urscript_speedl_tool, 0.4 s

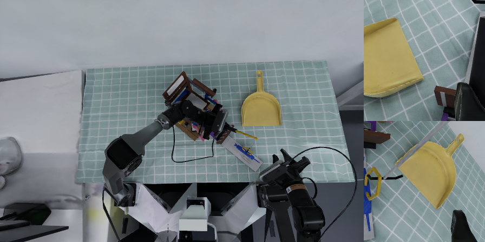R 283 792 120, -3 57 82, 64 -62 45, 27. L 118 893 253, 75 66 -11, -38 28 -88, 15. Camera 1062, -6 95 30, 100 6 0

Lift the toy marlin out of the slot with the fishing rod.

speedl(in_tool([0.000, 0.000, 0.000, 0.00, 0.00, 0.00]), a=5) # right
rq_move(183) # right
speedl(in_tool([0.002, -0.006, -0.016, 0.01, 0.14, -0.07]), a=5) # left
rq_move(255) # left
